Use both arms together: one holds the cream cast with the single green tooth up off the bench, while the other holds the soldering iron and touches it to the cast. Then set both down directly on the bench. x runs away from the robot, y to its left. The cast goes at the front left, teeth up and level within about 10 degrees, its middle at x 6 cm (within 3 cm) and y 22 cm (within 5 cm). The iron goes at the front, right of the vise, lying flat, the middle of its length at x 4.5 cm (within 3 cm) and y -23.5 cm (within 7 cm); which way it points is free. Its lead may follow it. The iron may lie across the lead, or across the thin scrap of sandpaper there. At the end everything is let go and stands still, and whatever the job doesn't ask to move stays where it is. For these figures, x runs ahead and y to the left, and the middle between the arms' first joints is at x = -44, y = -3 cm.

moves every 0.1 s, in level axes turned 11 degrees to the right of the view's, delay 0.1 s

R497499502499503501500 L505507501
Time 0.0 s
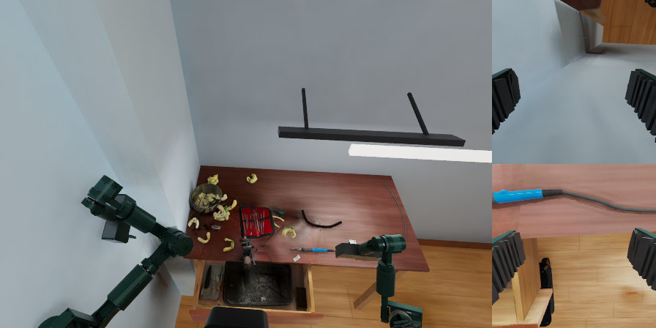C582 R611692260495596527600503508080e637670201 L394632226497595532511532406080e440613211

R496498504498506501500 L510515502
R491498506497512502500 L521529505
R488497508496517503500 L529540507
R485496509494521504500 L536549507
R484495510493525504500 L538553508
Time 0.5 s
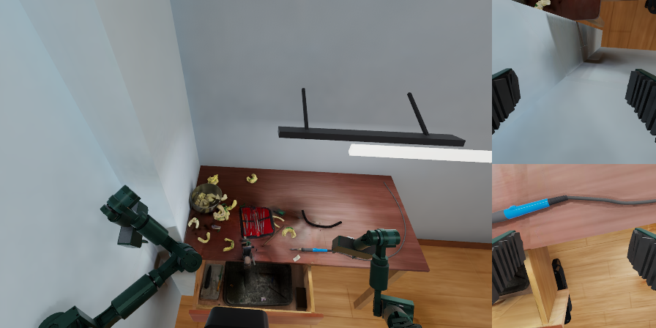C582 R607691263496597523599507487080e630668205 L403644229497595532513532406080e448625203

R483495510493526505494 L538555508498501501500
R483495510493527505494 L537555510497501502500
R484496509493527505488 L536553515495499502500
R485496509493527505490e475487513 L535551519493497502500
R484497509492527505487e476486512 L531545529492495502500
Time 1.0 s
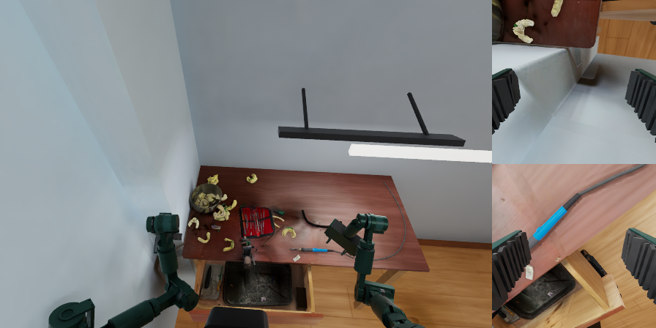C582 R598689268496599512580510441069e613663213 L423671236493596528517528406080e444655186

R484498509493527505490 L526541537491495503500
R483500509493526505485 L516527548491495503500
R483501509493526505489 L508515557492494502500
R483504509493525505486 L500509562494494502500e476460548
R484508508493524505490 L497510562494495501500e470451549
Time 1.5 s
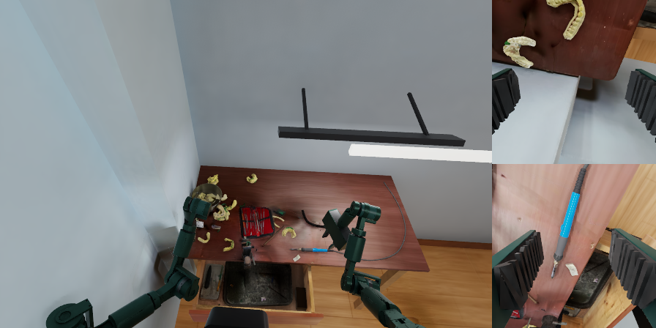C582 R590689273490599502541506409048e601656217 L432688260486598510527514405080e442649193

R487511505495519504495 L491514553497498501500
R490513503496514503500 L491515544
R494514501497508501500 L492514529
R497513500 L494511518
R499507500 L497505509
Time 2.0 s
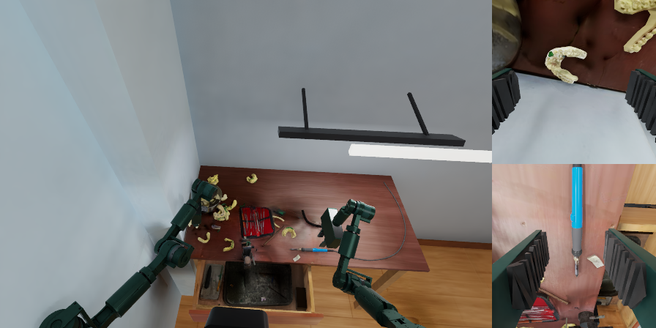C582 R584695275485599498516501401042e594654217 L428695282484598506529511405080e431630209

R500503499 L500501503
R501500500
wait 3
R495509498 L498510501500498499500
R490518497 L495519503500496499500
R486530496 L493530503500494499500
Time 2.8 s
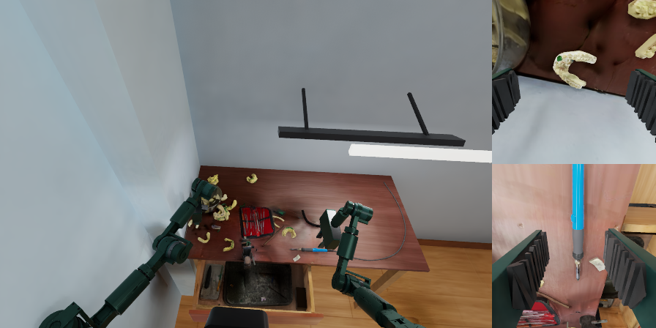C582 R583699275485599498515500401042e593656215 L428698284485599507531511406080e429626211

R484538496 L492537504500493499500
R489533496 L493531503500496499500e484474512
R494524497 L496521503
R498513499 L498511502
R500504500 L499503501e494501502
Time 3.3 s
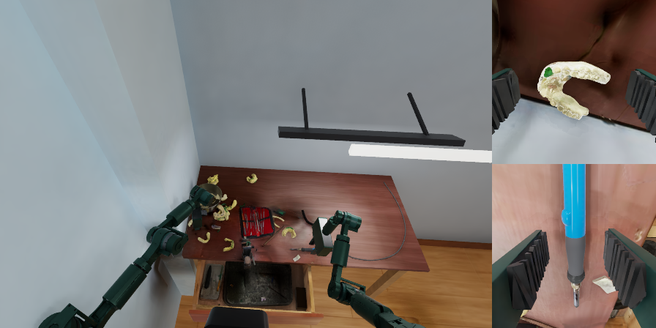C582 R578714273485599498515500401042e591660210 L425713285486599506537511408080e424620214

Le495500502
hold
hold
hold
R499502500 L499503500
R499505500 L499506500
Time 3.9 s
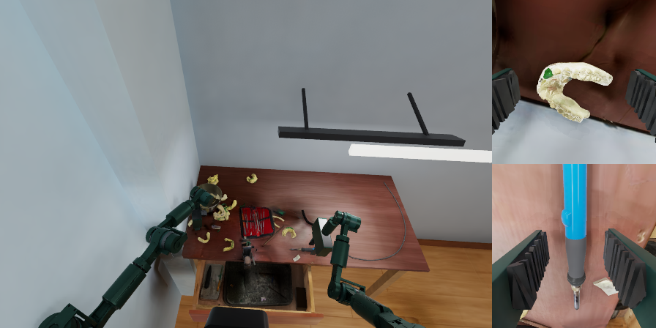C582 R577714274485599498515500401042e591661209 L425714285486599506537511408080e424620214

R498506500 L498507501
R498507500 L498507501499500501500
R499504500501500500460 L499504501499500501468
R500501500501500500460 L500501501498500501468
R500500500500500500468 L500500501498500501476
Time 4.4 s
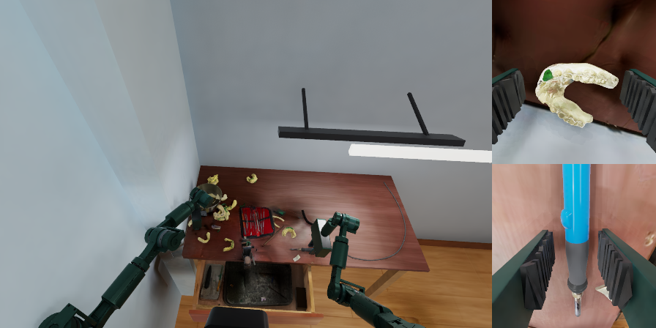C582 R577717274485599498514501401027e590661209 L424715286486599507537512408066e422621214

R500500500500500500479 L500500501498500501488
R500500500500500500484 L500500501498500501488
R500500500500500501485 L500500501498500501488
R500500501500500500485
hold
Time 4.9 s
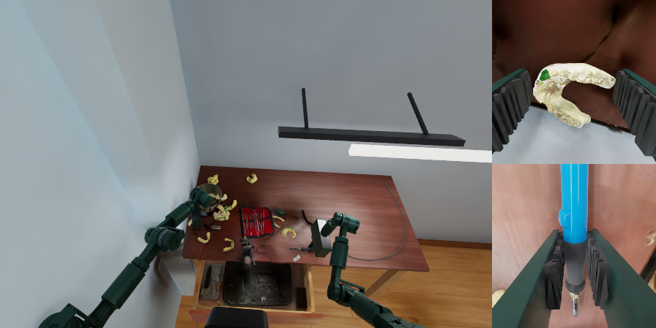C582 R577717274484599499514501401017e590661208 L424715286486599507537512408061e422621214

hold
hold
hold
L500500501499500500514
L500500501498500501510
L500501501498500501505
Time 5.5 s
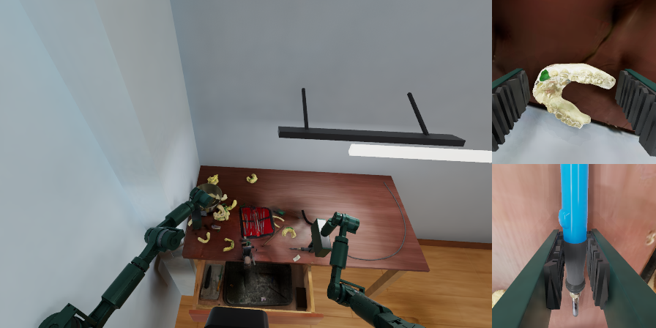C582 R577717274484599498514501401017e590661209 L424715286486599507537512408068e422621214

L500502501
L500503501
L500503501
L500503501498500500478
L500502501498500500478
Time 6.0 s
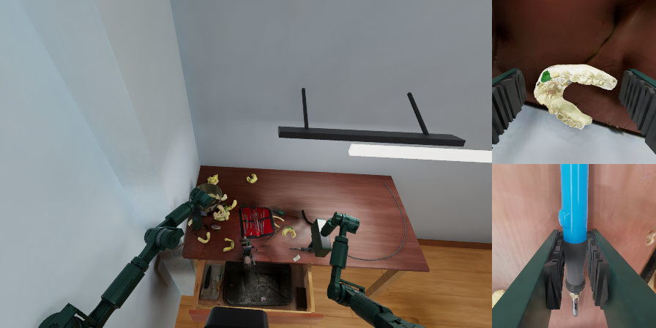C582 R577717274484599498514501401017e590661209 L424715286486599507537512408067e422622214

L500500502498499500486
L499500502499499501488
L499501501498500501488
L500501501498500500488
hold
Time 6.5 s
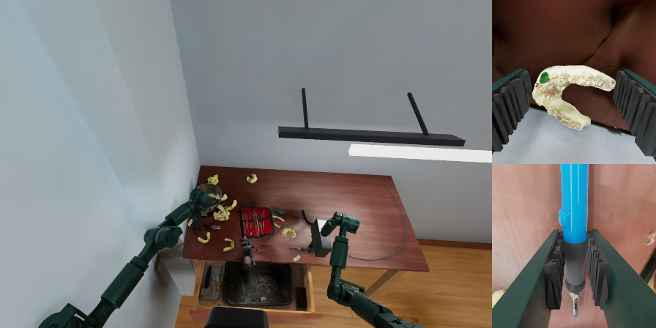C582 R577717274484599498514501401017e590661209 L424716285486599507537512408061e421622215

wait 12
R500492500 L503494500500500500490
R500483500 L506488500
R500468499 L517476497
R500455500 L527466494
R499444500501499499490 L536458492e556542471
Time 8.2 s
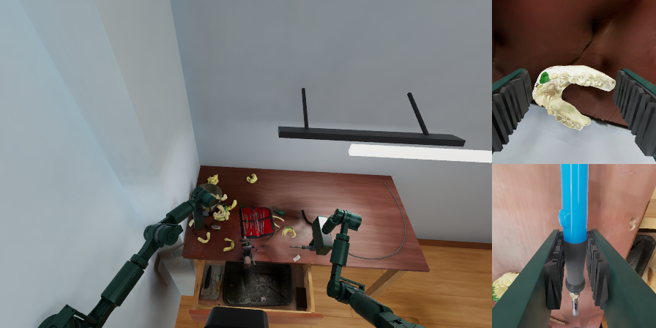C582 R576707273484599498515500401017e589658211 L429711283485599505538511408061e424616215

R498439500501499498490 L541453490e573570461
R488440499501499497490 L557449489503502497490e575594455
R479443497501498496490 L576441488505505493490e564600455
R463455493501498496490 L591440484507509489490e551608455
R452466491501498496490 L573457480505509490490e513640468
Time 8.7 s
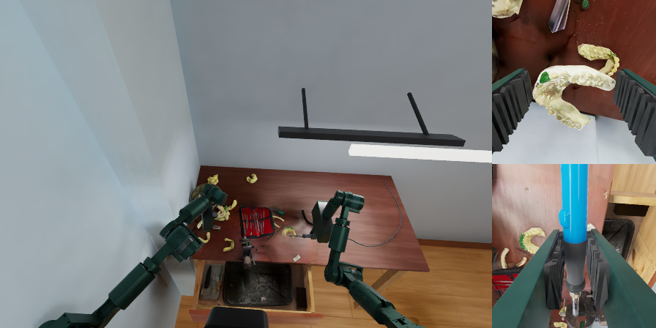C582 R570678272490599499517501401017e583645219 L449693275489599506535509407061e445593208

R443481488500498497490 L554478473501509493490e492685477
R440491488501498497490 L555484473502508492490e491716479
R439498488501498497490 L554488472502508492490e490739479
R440500488500498497490 L553490470501508493490e490758481
R448500489e483481495 L546493473501506495490e490769484
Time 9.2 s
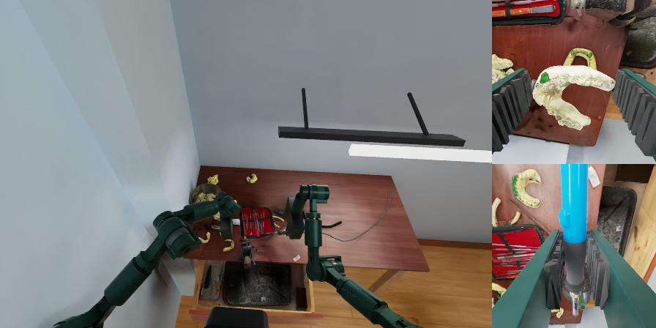C582 R541671266496600500519500402017e566634214 L479683262506599510524509403061e448571203

R455500491e490483499 L540494477501504497490e491776486
R470501494 L529496483e491780489
R479500495 L527491493503502498490e507775478
R490499497 L522483510507498496490e532758458
R498499499e503499503 L511480523508494495490e553729440
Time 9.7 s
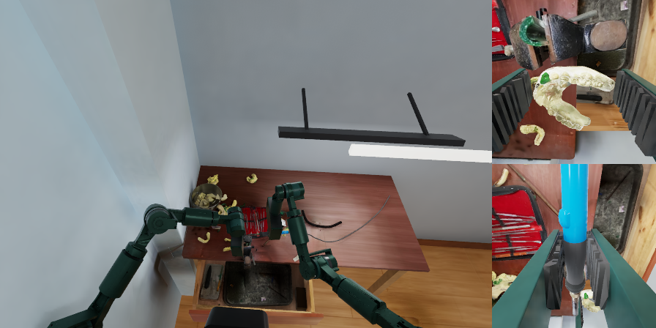C582 R523672263497600499520500402017e560627212 L494684247506600505514504401061e433580213

Re504500504 L501488518505495497490e574697427
L500496506e586676421
R500501498500497499490 L501497503e589671420
R500501498500497499490 L501497503e590671420
R500500498499497499490 L501497503e590671420
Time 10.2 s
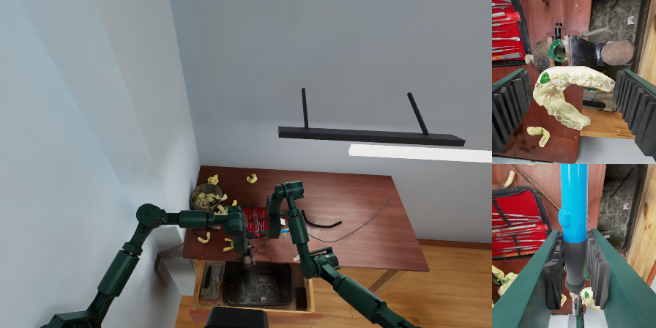C582 R522671264497600502517502401017e560626213 L495682250509599509518507402061e425594217

L502497503e590671420
L502497503e590671420
L501497503e589671420
R500501498 L501497503e589671420
L501497503e590671420
L501497503e590671420
R501500498 L502497503e590671420
R505500499 L502497503
R509501501 L501497503
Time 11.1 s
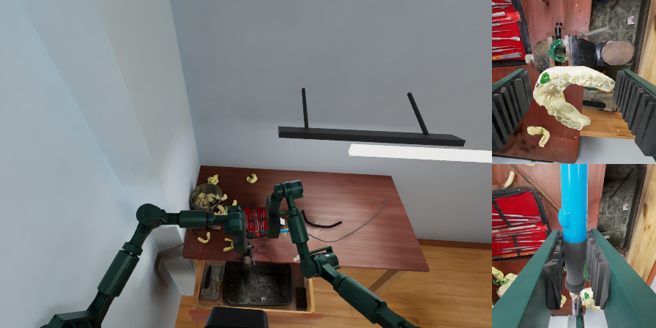C582 R523671265497600502517502401017e561626213 L496682250510599509518507402061e425594217

R510502497 L501497503
R508502492e511513503 L501497503
R506503490e512514504 L501497503
R502503490 L501498501
R501502494
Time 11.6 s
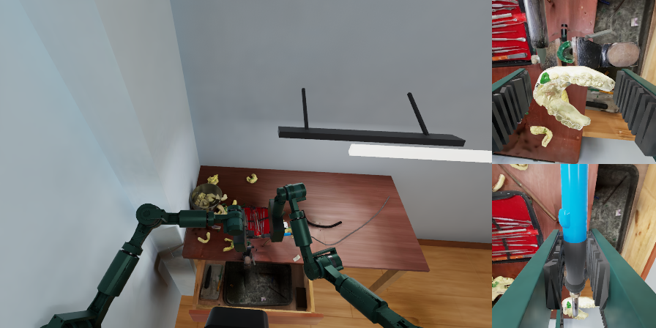C582 R526672261498600500521500402017e564631214 L495681252510599511519509402061e425593217

R500501498
hold
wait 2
R496500502
R492500505
R489500506
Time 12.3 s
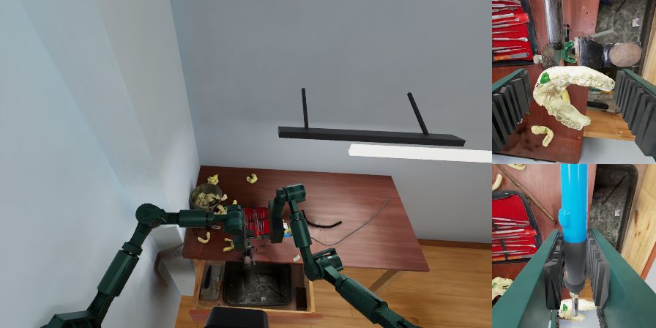C582 R525673260498600500521500402017e564631214 L495681252510599511519509402061e425593218

R489500506
R492503505e505493507
R494506504e508498508
R498506503
R500505500
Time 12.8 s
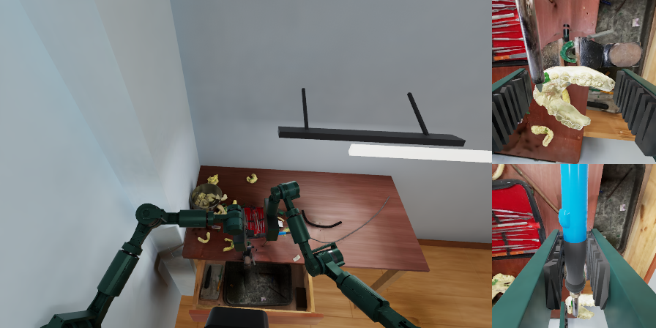C582 R521675263498600499521500402017e564627216 L495681252510599511519509402061e425593218

R501505500
R500505500
R500502500e506502504
Re506501504
hold
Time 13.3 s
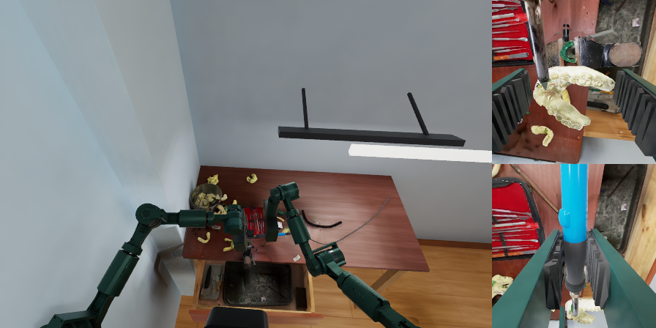C582 R521676263498600499521500402017e565628216 L495681252510599511519509402061e425593218

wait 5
R500501500
R500502500
R500503500
R500503500
R500502500
Re505501503
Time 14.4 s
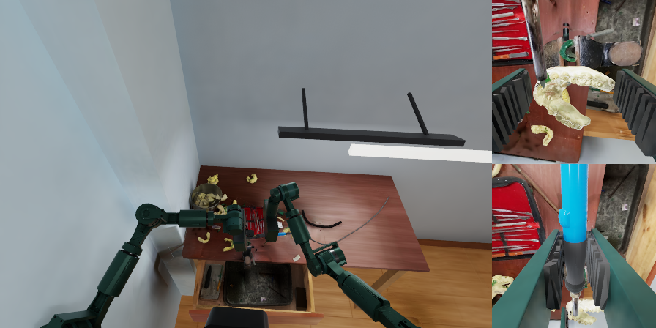C582 R520677263497600500521500402017e566628217 L495681252509599511519509402061e425593218

Re505501503
hold
hold
hold
hold
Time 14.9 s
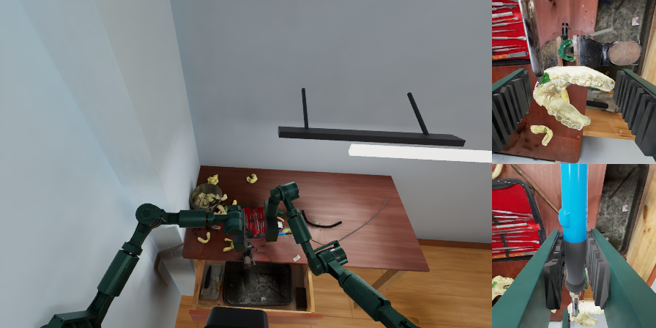C582 R521677263498600500521500402017e567628218 L495681252509599511519509402061e425593217

hold
R506495500
R512489500
R527492502
R540497504 Le505482497
R546515505500498502490 L492500501e498476498
R545529505499496505490 L484499503
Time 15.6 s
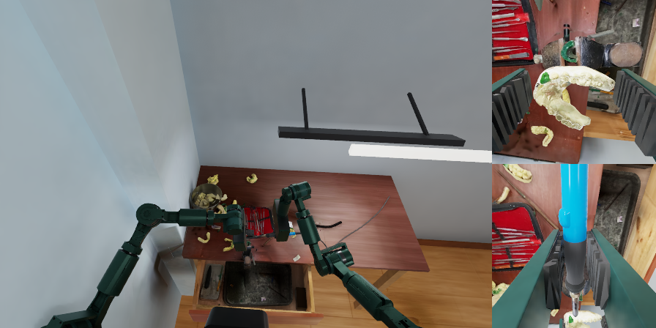C582 R533675264497600500522501402017e575634219 L495680253510599511519509402061e424590217

R533545503498494506490 L470502502499495500490
R520553503498493506490 L459503503499490501490e473477500
R509555501498494506490 L458502503497480502490e484472497
R503556499498494506490 L461501503496471503490
R501548499498497503490 L465503502496468504490
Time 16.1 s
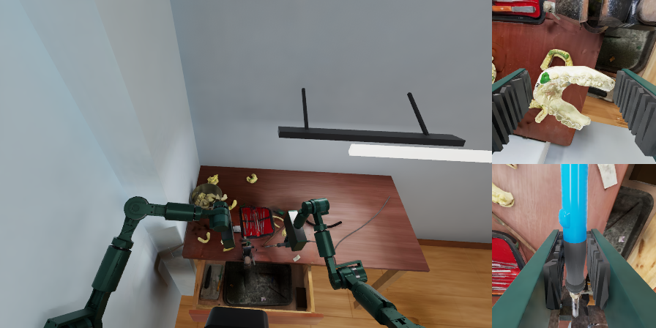C582 R545699266486599497533501406017e590652216 L478681254505599510540507408061e415582217

R501540499 L467505502496467504490
R500527500 L469508501495466504490e503492498
R499517500 L470510501495466504490e504496498
R500512499 L472513501496466504490
R500509500 L473516501496466504490
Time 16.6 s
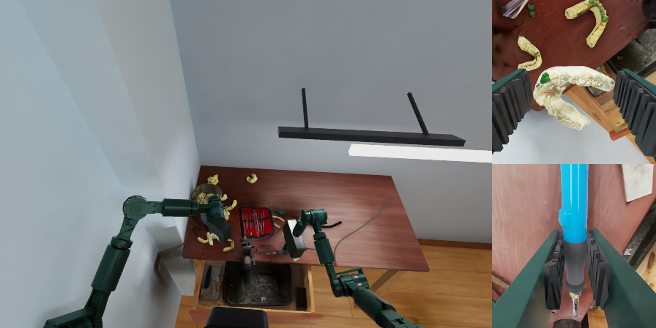C582 R546716265485599495534500406017e592657212 L462685255494600502585506448061e414580217

R500505500 L475521501495467504490
L478525501495467503490
L481532500496471503490
L483537501497475503490
L488539501498486501490
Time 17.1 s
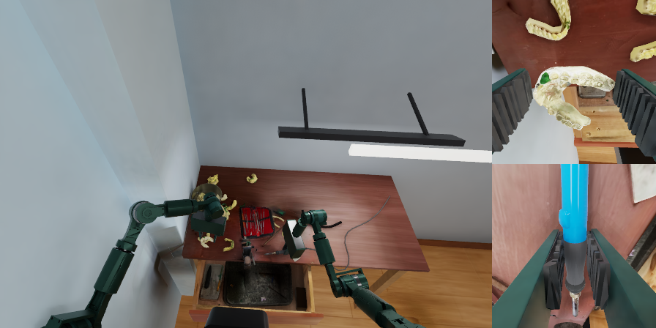C582 R545717266485599495534500406017e592658212 L450698256490599490599511503061e415590218

L492538501500497500490
L497528500
L499518500
L499508501
L500501502
